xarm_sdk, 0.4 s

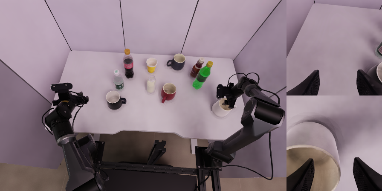R 313 -424 84, 14 -3 -99, 98 -14 14, 50. L 210 367 243, 73 15 -66, 19 -98 -1, 49. Camera -125 46 925, 46 0 -89, 5 -100 2
right.set_servo_cartesian([313.4, -423.9, 84.4, 172.0, 0.4, 81.8])
right.set_gripper_position(423)
left.set_servo_cartesian([210.1, 366.8, 243.1, -179.4, -48.4, 10.6])
left.set_gripper_position(420)

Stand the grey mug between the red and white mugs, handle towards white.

right.set_servo_cartesian([351.4, -414.7, 170.5, 168.5, -5.4, 69.3])
right.set_gripper_position(431)
left.set_servo_cartesian([210.1, 366.8, 243.1, -179.5, -48.3, 10.6])
left.set_gripper_position(427)
